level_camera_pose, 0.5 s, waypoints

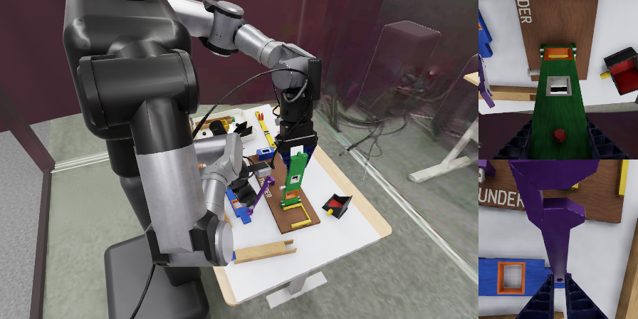R 35 744 509, 37 92 10, 43 -7 -90, 13. L 171 620 564, 8 96 -26, 96 0 29, 52. Camera 821, 0 72 69, 100 0 0
R509686377537592510543493410013 L543655391508596474596500529052

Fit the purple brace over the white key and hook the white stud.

R515689399556582511530492405000 L543655391508596474596500529012
